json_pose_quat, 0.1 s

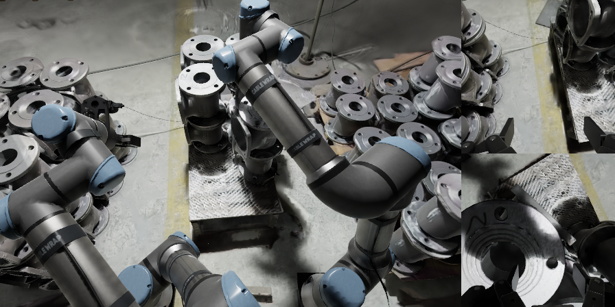R 570 -39 426, 0 0 -100, 37 93 0, 72. L 370 356 423, 48 0 -88, -1 -100 -1, 88. Camera -99 9 1069, 56 2 -83, 1 -100 -1
{"right": {"position": [0.570, -0.039, 0.426], "rotation": [0.000, 0.189, 0.982, -0.001], "gripper": 0.072}, "left": {"position": [0.370, 0.356, 0.423], "rotation": [0.002, -0.969, 0.005, -0.246], "gripper": 0.088}}

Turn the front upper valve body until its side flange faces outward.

{"right": {"position": [0.570, -0.041, 0.396], "rotation": [-0.003, 0.186, 0.983, 0.001]}}
